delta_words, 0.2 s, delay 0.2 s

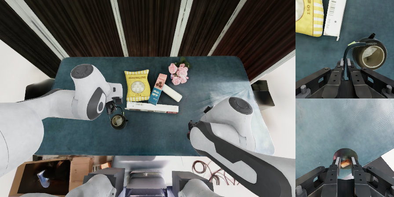R 233 679 91, -12 98 -13, 77 1 -64, 21. L -196 647 234, 4 100 -1, 13 -2 -99, 5. Camera 775, -2 92 40, 100 2 0

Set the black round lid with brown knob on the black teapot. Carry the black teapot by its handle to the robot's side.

R left 129 up 36 away 9 tipnear 1 cw 34 close 20 L right 59 up 6 near 68 tipaway 1 ccw 30 close 5
